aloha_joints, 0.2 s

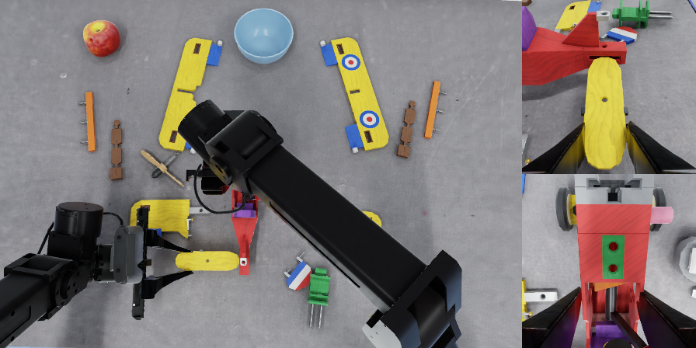R joints 45 132 122 -72 9 43, 364 21 89, 18 0 -98, 1 -100 0, 44. L joints -9 87 29 -6 56 73, 234 119 53, 10 -87 -49, -98 -1 -18, 32. Camera 145 -8 766, 32 0 -95, 1 -100 0
[-0.157, 1.523, 0.511, -0.112, 0.985, 1.279, 0.34, 0.790, 2.303, 2.134, -1.251, 0.150, 0.754, 0.48]

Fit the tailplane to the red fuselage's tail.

[-0.166, 1.523, 0.510, -0.096, 0.981, 1.263, 0.21, 0.790, 2.303, 2.134, -1.251, 0.150, 0.754, 0.35]
